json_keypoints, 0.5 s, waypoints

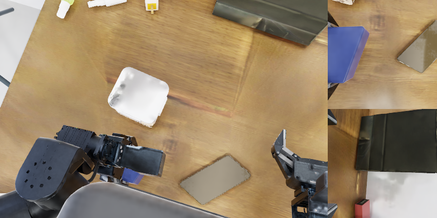R 355 -233 153, 96 13 -26, 14 -99 1, 107. L 176 110 64, -3 -29 -96, -100 -7 5, 75. Camera 157 18 913, 19 6 -98, 31 -95 0
{"right": {"points": [240.0, -248.6, 184.8, 346.2, -170.6, 152.6, 363.3, -296.1, 154.0]}, "left": {"points": [179.7, 145.2, 178.4, 128.9, 106.7, 66.1, 223.5, 113.6, 61.1]}}

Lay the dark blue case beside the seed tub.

{"left": {"points": [194.9, 55.6, 174.2, 163.0, 10.2, 64.4, 216.0, 18.1, 59.0]}}
